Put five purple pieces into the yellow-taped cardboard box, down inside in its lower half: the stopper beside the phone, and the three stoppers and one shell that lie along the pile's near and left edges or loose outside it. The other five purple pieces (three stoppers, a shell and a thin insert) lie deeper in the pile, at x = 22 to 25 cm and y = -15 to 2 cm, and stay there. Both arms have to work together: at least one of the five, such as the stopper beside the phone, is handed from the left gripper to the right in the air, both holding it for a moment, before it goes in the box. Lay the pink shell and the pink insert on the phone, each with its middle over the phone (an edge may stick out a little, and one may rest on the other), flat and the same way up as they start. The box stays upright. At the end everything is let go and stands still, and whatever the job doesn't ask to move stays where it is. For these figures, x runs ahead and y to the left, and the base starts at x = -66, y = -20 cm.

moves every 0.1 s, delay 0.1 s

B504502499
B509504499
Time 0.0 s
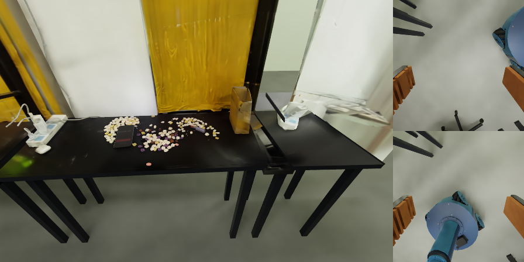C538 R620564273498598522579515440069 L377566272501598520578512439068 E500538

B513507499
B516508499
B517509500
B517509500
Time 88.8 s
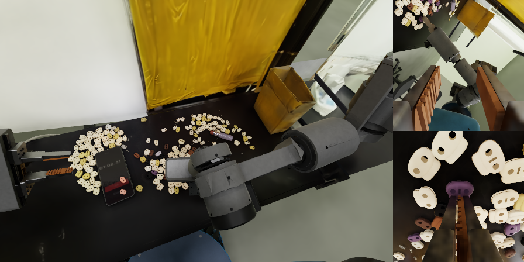C559 R511637293498598521400499492000 L451591283593524527501423564027 E484560

R504500497
R500500492
R499500490
R500501489
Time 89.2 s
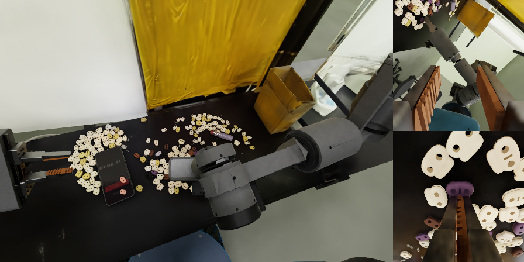C559 R513637292498598522400500494000 L451591283593524527501423564027 E484560

R495500493
R490500498
R489500500
R489500500
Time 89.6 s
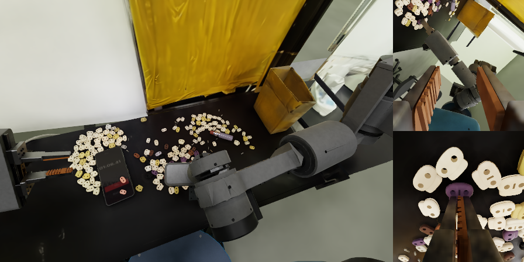C559 R511637290499598522400500493000 L451591283593524527501423564027 E484560

R489500500
R489500500
R493500504
R498500508
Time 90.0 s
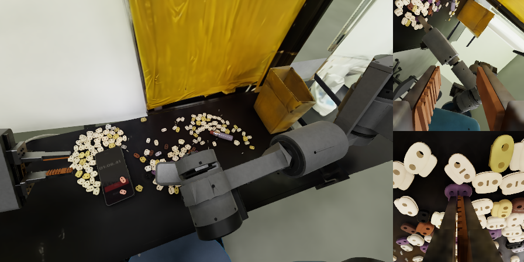C559 R506637291499598522400500493000 L451591283593524527501423564027 E484560

R500500510
R501500511
R504500504
R507501497
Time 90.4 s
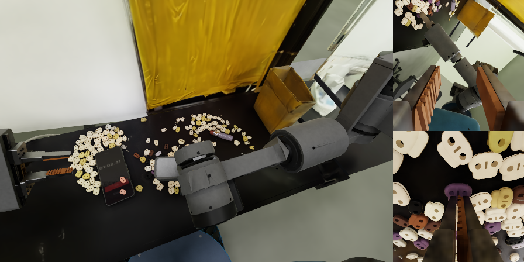C559 R506637294498598521400500492000 L451591283593524527501423564027 E484560

R506501497
R506500497
R506500496
R506500496
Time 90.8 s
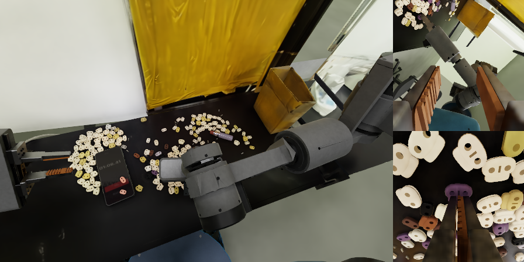C559 R508637293498598522400499493000 L451591283593524527501423564027 E484560

R504500497
R502498499
R501496500
R500493498494500499540
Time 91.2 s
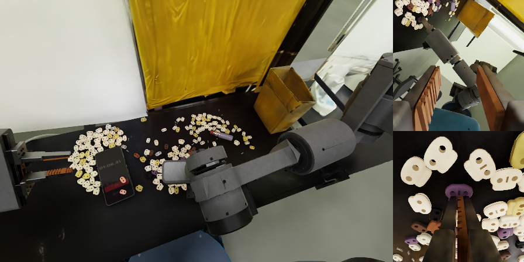C559 R510637291498598521400500493000 L451591283593524527501423564027 E484560

R499491496488500499540
R499490497487500500524
R499489497487500499506
R499494499492500499500
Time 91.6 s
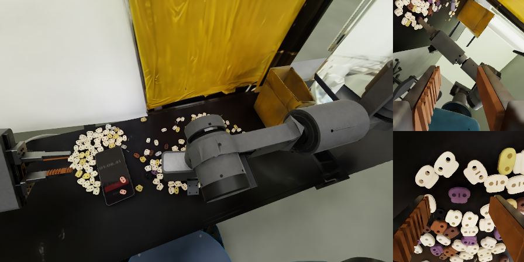C559 R510633290500600504400500492046 L451591283593524527501423564027 E484560

hold
hold
hold
R500504500500501500476
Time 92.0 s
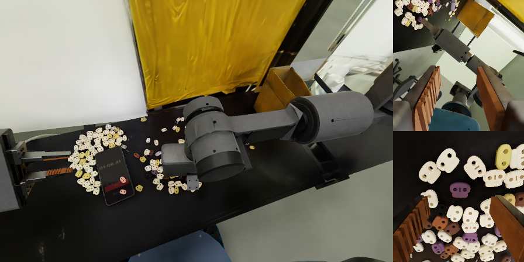C559 R510632290501600500400501493046 L451591283593524527501423564027 E484560

R500509500500502500476
R499510499500502500492
R499510499
R500506499
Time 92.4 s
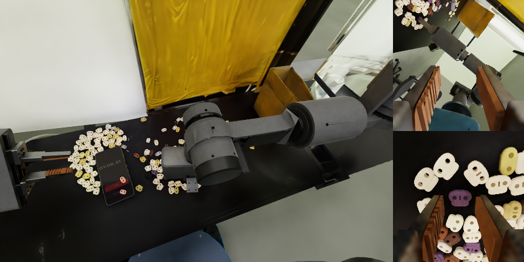C559 R510636290501600500400501494023 L451591283593524527501423564027 E484560

R500506499
R500507500
R500506500
R500504500
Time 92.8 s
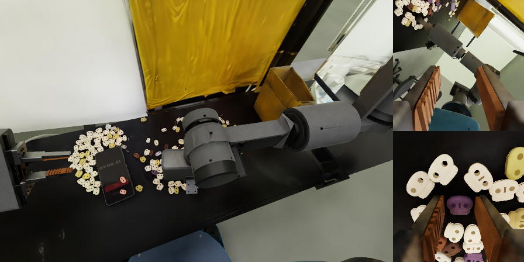C559 R510638289501600500400501495023 L451591283593524527501423564027 E484560

R500503499
R500502500500500500491
R500501500500500500492
hold
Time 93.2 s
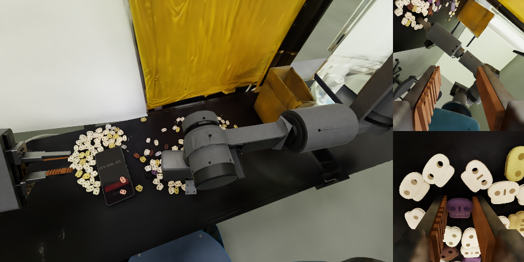C559 R509639289500600500400500494018 L451591283593524527501423564027 E484560

hold
hold
R500494500500500500506
R500488500
R500491500
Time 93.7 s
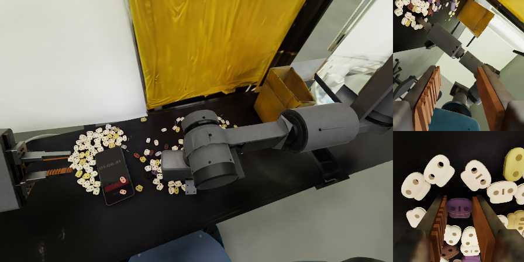C559 R509638289500600500400500494018 L451591283593524527501423564027 E484560

R500491500
R500488500
R500492501
R500497501
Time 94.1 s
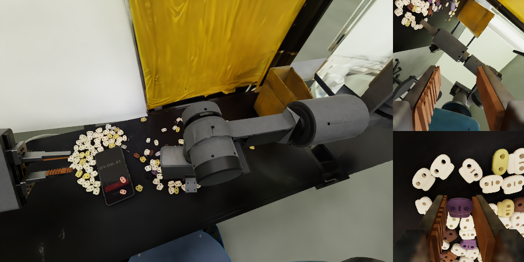C559 R509634289500600500400500494018 L451591283593524527501423564027 E484560

hold
hold
hold
R507497515501505499500
R528486555505518495500
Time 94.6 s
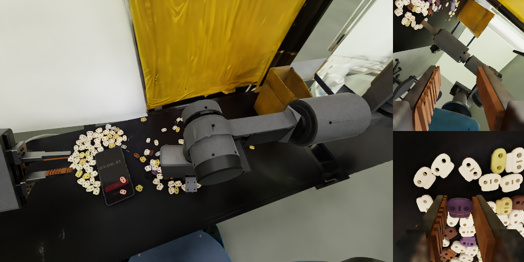C559 R510633291501600501400501497018 L451591283593524527501423564027 E484560

R556466596508534492500
R582443615510546493500
R602423611509553496500
R608414586506553501500
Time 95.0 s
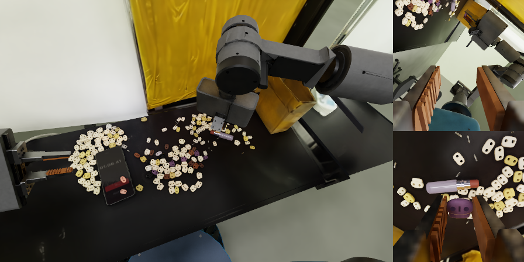C559 R537615331513599508413507550018 L451591283593524527501423564027 E484560

R602418557504547506500
R581433531502536508500
R548460512501522507500
R518485504501508503500
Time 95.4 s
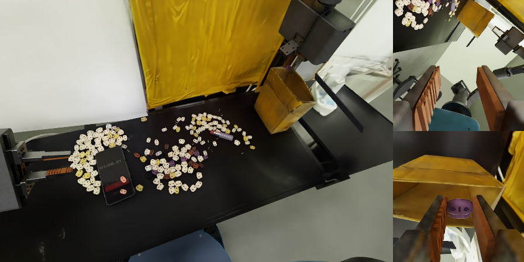C559 R578582354509599505463499593018 L451591283593524527501423564027 E484560

R503498501
hold
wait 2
R502516501499501502500
R506552501497503505500
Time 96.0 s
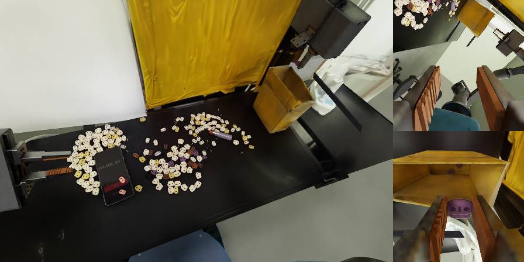C559 R578583354509599505463498593018 L451591283593524527501423564027 E484560

R510575497496504507500
R510561493496503506500
R506526495498502502500
R502505499
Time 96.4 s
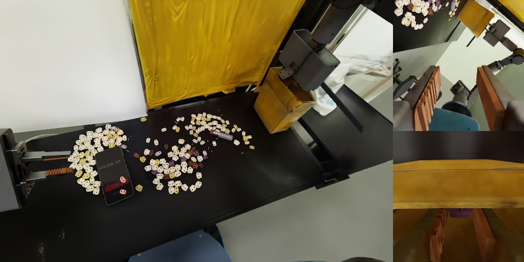C559 R581607351501600499467501595018 L451591283593524527501423564027 E484560

hold
hold
hold
R500500500500500500514
R500500500500500500507
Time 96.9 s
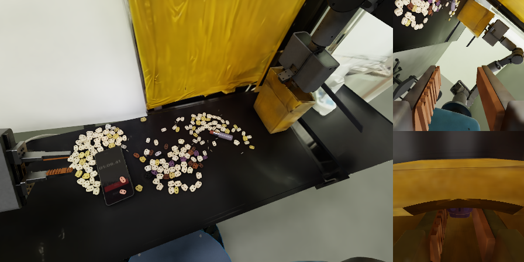C559 R581607351501600499467501595028 L451591283593524527501423564027 E484560

hold
hold
hold
hold
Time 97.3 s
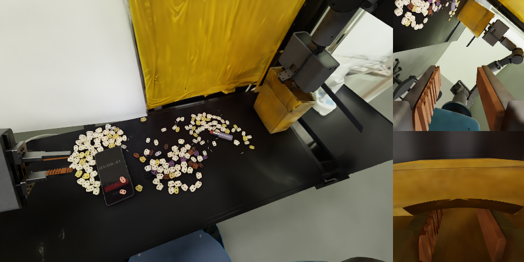C559 R581607351501600499467501595026 L451591283593524527501423564027 E484560

hold
hold
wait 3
R500486503
R498453508
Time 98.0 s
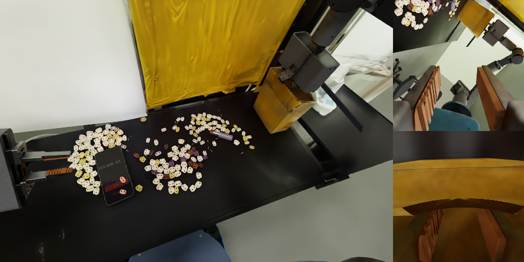C559 R581606352501600499468501595026 L451591283593524527501423564027 E484560

R496429507
R495440502
R496473500
R498495500
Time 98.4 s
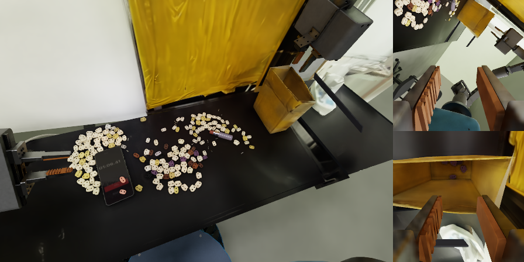C559 R580583355501600500468500595026 L451591283593524527501423564027 E484560

hold
hold
hold
hold
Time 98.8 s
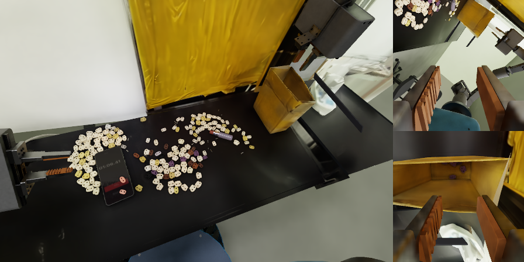C559 R580583355501600500468500595026 L451591283593524527501423564027 E484560

hold
hold
hold
hold
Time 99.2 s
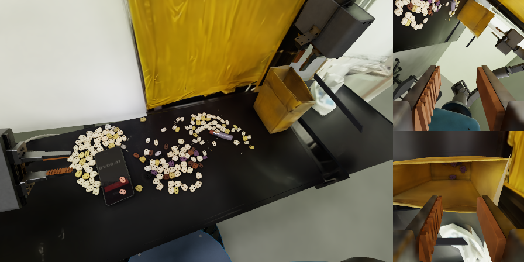C559 R580583355501600500468500595026 L451591283593524527501423564027 E484560

hold
hold
hold
hold
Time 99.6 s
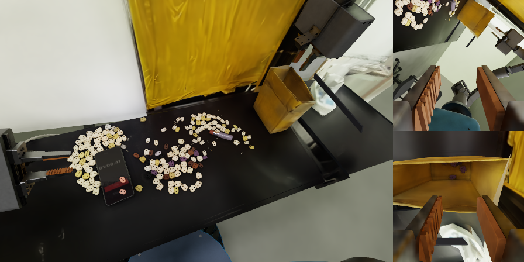C559 R580583355501600500468500595026 L451591283593524527501423564027 E484560

done
